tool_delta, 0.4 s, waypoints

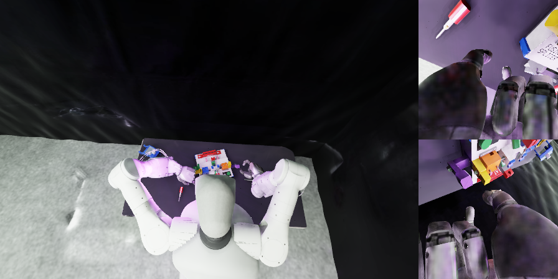R 247 1174 529, -57 71 42, -58 2 -81, 26, tips -39 -77 199, -35 -109 197, -18 -75 99, 1 -78 91, 19 -87 80. L -85 1228 434, 15 99 2, 99 -15 -3, 30, tips -44 76 197, -42 114 197, -17 75 101, 3 76 93, 21 82 84. Camera 1324, 2 85 53, 100 -2 0

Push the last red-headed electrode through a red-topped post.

R500500500500500500501t500500500i500500500 L482421534518496515503t500500500i500500500
